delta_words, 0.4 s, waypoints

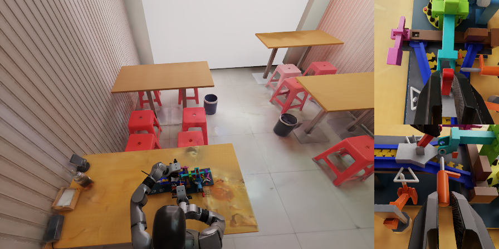R -70 998 366, -11 48 87, 99 -4 14, 11. L -89 969 440, 57 81 11, 19 0 -98, 10. Camera 1085, -2 74 67, 100 3 0

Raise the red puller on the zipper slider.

R up 1 away 1 tipaway 0 close 11 L right 2 down 10 away 1 tipaway 0 close 2
